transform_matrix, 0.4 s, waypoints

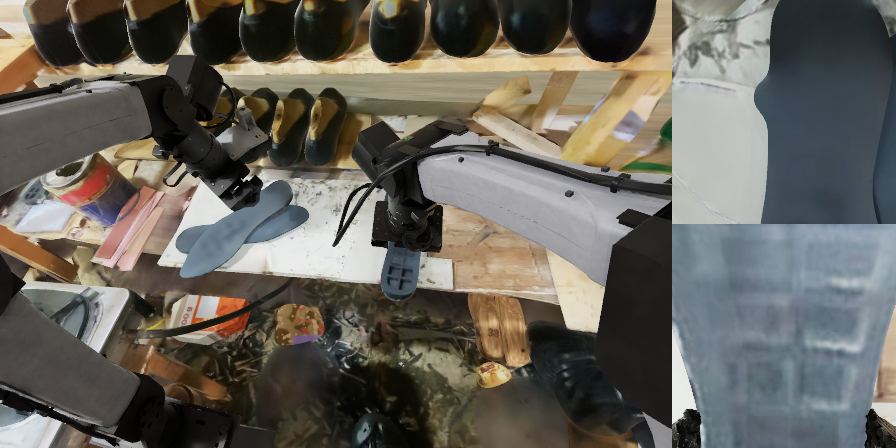R 350 2 40, 17 0 -99, 4 -100 0, 60. L 387 313 107, 30 2 -95, -54 -82 -19, 94. Camera 42 1 556, 53 21 -82, 21 -97 -11
right matrix: 0.986 0.038 0.165 0.350 0.039 -0.999 0.003 0.002 0.165 0.004 -0.986 0.040; gripper: 0.060
left matrix: 0.787 -0.537 0.303 0.387 -0.568 -0.823 0.017 0.313 0.240 -0.186 -0.953 0.107; gripper: 0.094

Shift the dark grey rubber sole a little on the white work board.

right matrix: 0.987 0.038 0.157 0.347 0.040 -0.999 -0.006 0.000 0.156 0.012 -0.988 0.037; gripper: 0.020
left matrix: 0.787 -0.537 0.302 0.387 -0.568 -0.823 0.017 0.313 0.240 -0.185 -0.953 0.107
